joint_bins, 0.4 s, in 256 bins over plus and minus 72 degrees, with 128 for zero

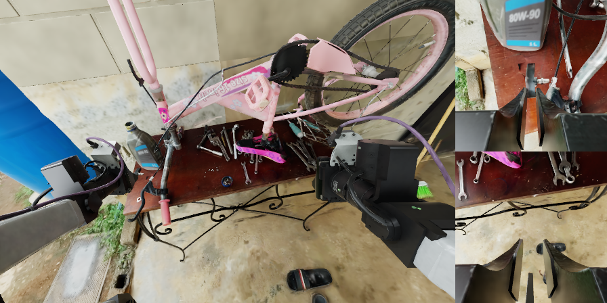R joints 6 68 42 -10 -3 -2, 343 -190 150, 81 12 -57, 15 -99 0, 26. L joints 35 81 36 16 28 15, 347 387 110, 90 6 -44, 7 -100 1, 12. Camera 54 -2 558, 68 14 -72, 13 -99 -7

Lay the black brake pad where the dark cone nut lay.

128 128 128 128 128 128 77 69 119 131 100 47 83 0
